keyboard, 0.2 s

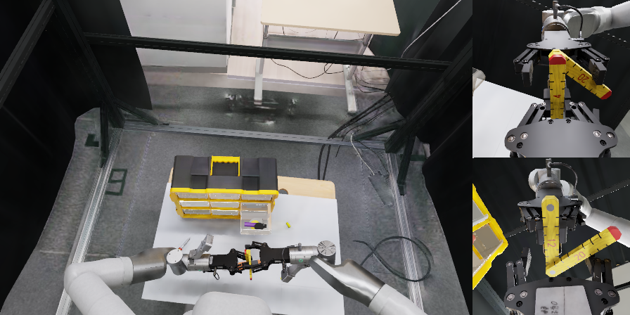R 68 1074 214, -98 18 0, -7 -37 -92, 69. L 67 1110 207, 98 -19 0, -8 -38 -92, 16. Camera 1346, 2 87 49, 100 -2 0

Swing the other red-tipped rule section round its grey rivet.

R> d1 f5 w1 L> x16
